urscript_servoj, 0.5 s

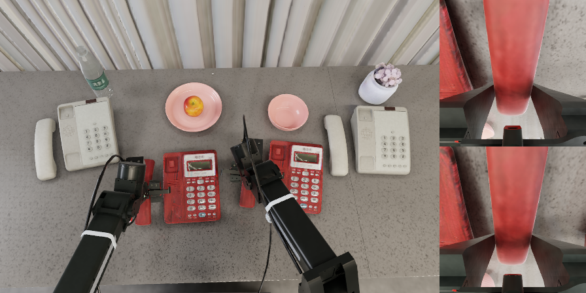R joints 25 115 92 -46 11 27, 435 -81 42, 38 -4 -92, 6 100 -1, 44. L joints -7 93 64 -39 -4 -10, 369 230 45, 41 5 -91, -11 99 1, 44. Camera 152 5 892, 39 1 -92, 4 -100 1
servoj([0.4346, 2.0114, 1.6037, -0.7973, 0.1968, 0.4648]) # right
rq_move(121) # right
servoj([-0.1195, 1.6299, 1.1207, -0.6725, -0.0757, -0.1829]) # left
rq_move(121) # left

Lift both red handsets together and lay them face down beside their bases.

servoj([0.4391, 2.0248, 1.5827, -0.7471, 0.2046, 0.4668]) # right
rq_move(255) # right
servoj([-0.1158, 1.6407, 1.0758, -0.6069, -0.0734, -0.1722]) # left
rq_move(255) # left
